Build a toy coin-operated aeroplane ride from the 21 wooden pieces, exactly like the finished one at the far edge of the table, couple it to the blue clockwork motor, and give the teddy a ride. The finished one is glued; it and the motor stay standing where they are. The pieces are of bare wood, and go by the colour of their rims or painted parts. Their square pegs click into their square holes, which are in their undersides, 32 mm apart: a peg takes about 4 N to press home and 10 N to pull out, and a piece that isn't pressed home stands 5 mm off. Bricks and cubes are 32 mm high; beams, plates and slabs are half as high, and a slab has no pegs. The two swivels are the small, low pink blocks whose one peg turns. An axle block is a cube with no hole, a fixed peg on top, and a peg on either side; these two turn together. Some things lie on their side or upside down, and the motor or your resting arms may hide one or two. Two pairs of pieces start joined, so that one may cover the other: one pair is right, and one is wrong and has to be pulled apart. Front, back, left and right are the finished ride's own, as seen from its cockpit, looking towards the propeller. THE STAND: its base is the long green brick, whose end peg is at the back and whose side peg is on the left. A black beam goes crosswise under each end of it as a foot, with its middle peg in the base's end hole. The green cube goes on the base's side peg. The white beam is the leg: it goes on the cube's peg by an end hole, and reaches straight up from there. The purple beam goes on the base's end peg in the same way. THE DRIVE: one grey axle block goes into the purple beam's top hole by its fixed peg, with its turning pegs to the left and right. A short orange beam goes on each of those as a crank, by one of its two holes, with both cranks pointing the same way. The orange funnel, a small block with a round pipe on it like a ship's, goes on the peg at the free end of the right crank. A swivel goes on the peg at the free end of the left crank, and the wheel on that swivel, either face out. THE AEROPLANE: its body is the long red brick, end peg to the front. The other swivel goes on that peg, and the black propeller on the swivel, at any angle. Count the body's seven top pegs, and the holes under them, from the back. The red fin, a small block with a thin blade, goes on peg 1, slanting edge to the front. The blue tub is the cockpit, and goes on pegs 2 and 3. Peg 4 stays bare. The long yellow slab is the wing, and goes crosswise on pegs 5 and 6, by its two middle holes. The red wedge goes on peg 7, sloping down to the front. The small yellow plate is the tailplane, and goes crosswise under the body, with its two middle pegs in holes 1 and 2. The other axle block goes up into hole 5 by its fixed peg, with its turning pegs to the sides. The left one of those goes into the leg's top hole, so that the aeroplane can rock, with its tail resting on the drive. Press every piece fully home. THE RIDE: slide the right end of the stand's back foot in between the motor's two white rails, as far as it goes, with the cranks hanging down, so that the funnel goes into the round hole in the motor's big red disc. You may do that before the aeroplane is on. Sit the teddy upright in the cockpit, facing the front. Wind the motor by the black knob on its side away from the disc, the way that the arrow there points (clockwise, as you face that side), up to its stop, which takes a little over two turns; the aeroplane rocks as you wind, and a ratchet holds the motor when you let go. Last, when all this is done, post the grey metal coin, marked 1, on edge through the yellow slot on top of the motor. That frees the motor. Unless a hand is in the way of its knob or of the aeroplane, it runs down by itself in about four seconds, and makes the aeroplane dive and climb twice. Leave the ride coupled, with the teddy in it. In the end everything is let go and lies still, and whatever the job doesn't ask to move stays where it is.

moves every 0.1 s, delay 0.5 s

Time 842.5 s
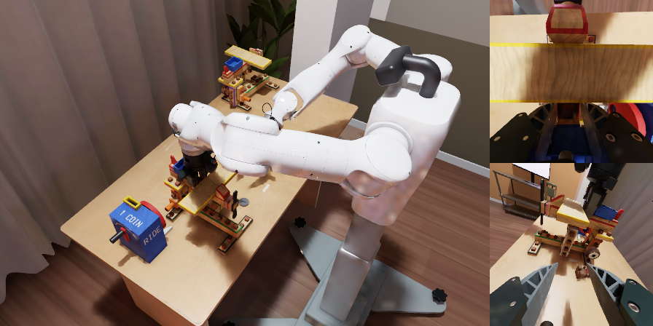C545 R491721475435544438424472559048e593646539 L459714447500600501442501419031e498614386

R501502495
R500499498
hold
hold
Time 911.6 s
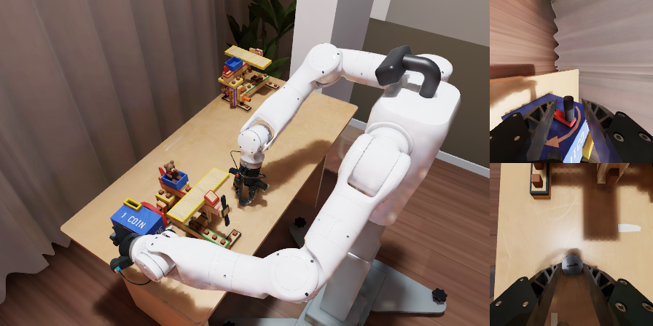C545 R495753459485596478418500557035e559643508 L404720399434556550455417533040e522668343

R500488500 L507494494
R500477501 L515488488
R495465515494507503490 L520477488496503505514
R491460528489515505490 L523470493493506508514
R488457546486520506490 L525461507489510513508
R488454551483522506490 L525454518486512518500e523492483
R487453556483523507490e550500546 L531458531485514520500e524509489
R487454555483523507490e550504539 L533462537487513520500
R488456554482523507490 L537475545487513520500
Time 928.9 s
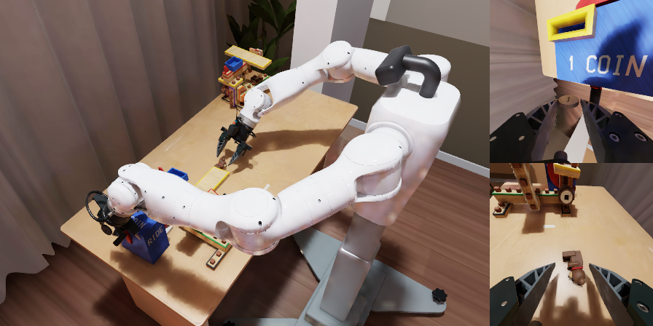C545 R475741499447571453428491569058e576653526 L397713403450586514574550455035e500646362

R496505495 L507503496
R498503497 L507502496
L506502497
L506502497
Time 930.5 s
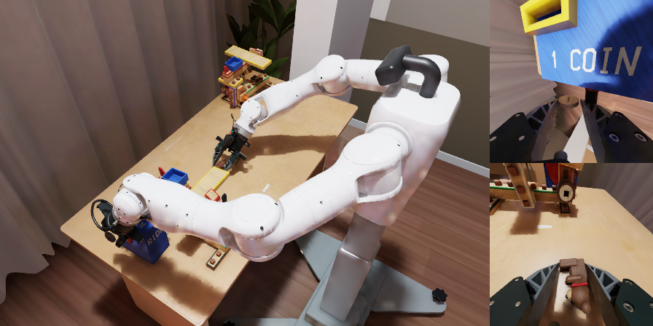C545 R470748494444568452428488568043e572660519 L399718401449585514573551455035e502647359

hold
hold
hold
hold
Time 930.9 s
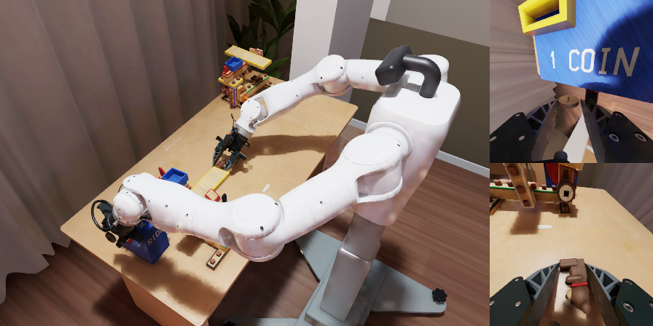C545 R470748494444568452428488568043e572660519 L399718401450585514574550455035e502647359

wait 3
R501489501 L502500499
R501478501 L503501499
R503480507508498499490 L504502499
R507489511516495497490 L503503499
R512495511522492495490 L503502499
R513496512526491495490 L502501499
R513497512527491495490 L502502499
R513498509526490495490 L502502500
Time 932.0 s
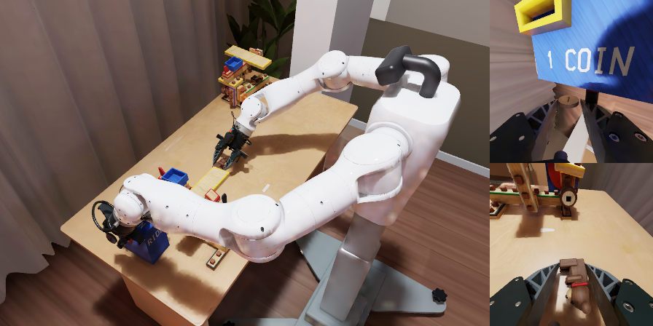C545 R470744493445569453427488567043e572656522 L400719400450586513574550455035e502647359

R513499510526490495490e491480492 L502502499
R513499511527490495490e490483489 L502502499
R513500509526490495490 L502502500
R513500508526490494490 L502502500
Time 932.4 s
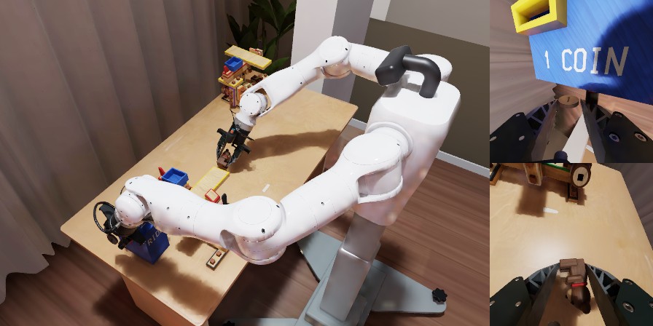C545 R476743499455585472420475554043e571645523 L400719400450585514574551455035e503647358

R513501510527490494490 L502502499
R513501510527490494490 L502502499
R514501510526490494490 L502502500
R513501510526490494490 L502502500
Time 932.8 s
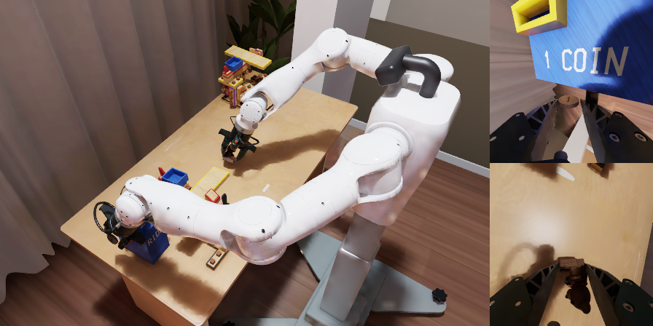C545 R481743504464593501411465531043e567637520 L401719400450585514574551455035e503647358

R513501510527490494490 L502502500
R513501509527490494490 L502502500
R513502508525490494490 L502502500
R512503508524491494490 L501502500
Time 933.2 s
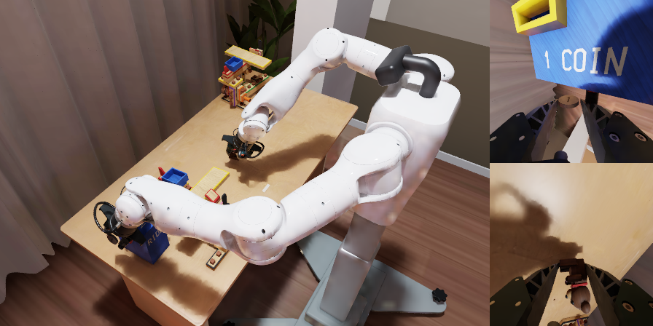C545 R487744508470590532406466506043e561632510 L401719400450585514574551455035e503647357

R510502507519493496490 L501502500
R506501505515494497490e496513484 L502502500
R503500504508497498490e499508495 L502502499
R502501501 L502502500
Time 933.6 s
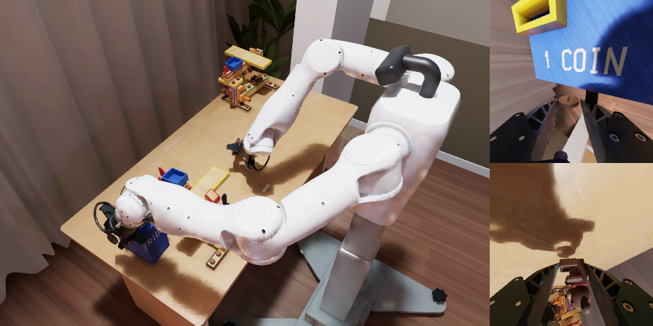C545 R492744513471575559404476483043e554632497 L401719400449585514574551455035e503647357

L501502500
R500499502 L501502500
R500499502 L502502500
R500499502 L502502499
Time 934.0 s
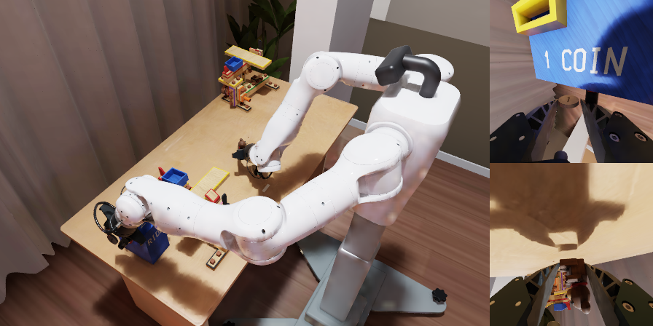C545 R496744516469561573405487471043e552636487 L401719400449585514574551455035e503647357

L501502500
L501502500
L502502500
L502502499
L501502500
L501502500
L501502500
R501507500498504495490 L500502500
R501514499495509490490 L499502501500501500490
R498514497495509491490 L495499503
R498513497496507493490 L492496505
R500511497498503496490e502518504 L492486505
R500508498e503514508 L491476506
R503509497 L490464507
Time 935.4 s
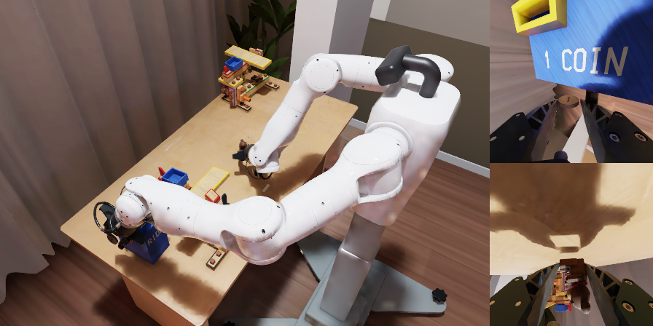C545 R497746516473562573404491472043e552638487 L401719400450585514574551455035e503647357

R501505498 L490456508
R501503498 L490454508502500502490
R501503498 L491457508502500502490
R501502498e502506508 L492464507502500502490
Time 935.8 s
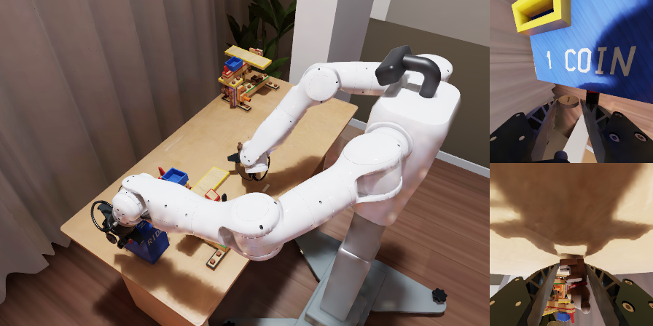C545 R496750516486568572402500481043e552644485 L399718400451586513574549454035e502647360

R501503498e503507509 L492469506502500503490
R503504497498502500517 L494480504
R502502498500501500517 L496488504
R501501498500500499515 L497493503
